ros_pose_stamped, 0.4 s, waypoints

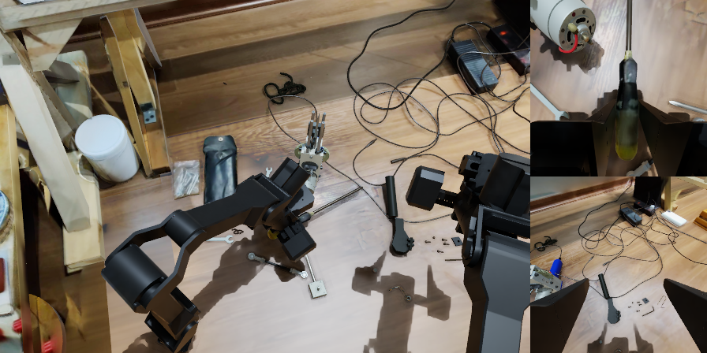R 347 -214 297, 77 -1 -63, -1 -100 1, 86. L 289 64 39, 27 -23 -94, -64 -77 1, 22. Camera -54 -2 910, 45 16 -88, 32 -95 -1
right_pose: {position: {x: 0.3466, y: -0.2141, z: 0.2974}, orientation: {x: 0.904, y: -0.002, z: 0.428, w: 0.004}}
right_gripper: {position: 0.0856}
left_pose: {position: {x: 0.2890, y: 0.0635, z: 0.0392}, orientation: {x: 0.924, y: -0.337, z: 0.168, w: 0.064}}
left_gripper: {position: 0.0217}

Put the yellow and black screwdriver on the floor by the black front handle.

right_pose: {position: {x: 0.3466, y: -0.2141, z: 0.2976}, orientation: {x: 0.904, y: -0.002, z: 0.428, w: 0.004}}
left_pose: {position: {x: 0.3325, y: -0.0017, z: 0.0400}, orientation: {x: 0.968, y: -0.186, z: 0.165, w: 0.037}}
left_gripper: {position: 0.0000}
